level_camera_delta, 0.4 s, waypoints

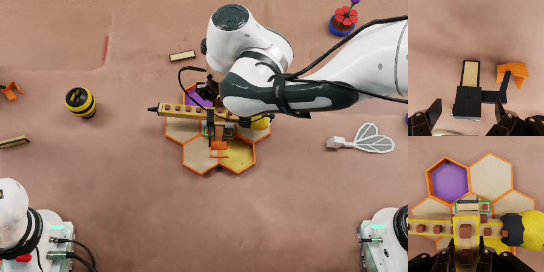R 34 848 427, -1 100 1, 100 1 -4, 32. L -772 952 535, 40 81 -42, 73 0 69, 76. Camera 1042, -1 93 36, 100 2 0

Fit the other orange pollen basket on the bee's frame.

R500500499500500500468 L504500496504501499501
